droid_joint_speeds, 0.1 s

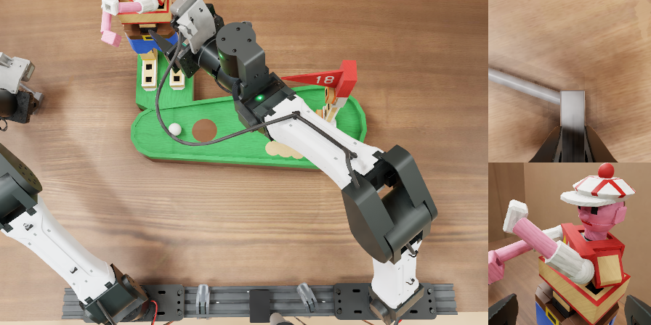R joints 38 117 88 24 -9 -6, 474 154 284, 68 73 -8, 73 -68 8, 70. L joints 37 136 107 -46 20 51, 442 519 23, 40 -12 -91, -27 -96 1, 15. Camera 32 22 907, 28 1 -96, -1 -100 -1

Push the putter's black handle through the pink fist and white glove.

[0.00, 0.00, 0.00, 0.00, 0.00, 0.00, 0.29, 0.01, -0.10, 0.07, -0.20, 0.01, 0.01, 0.98]
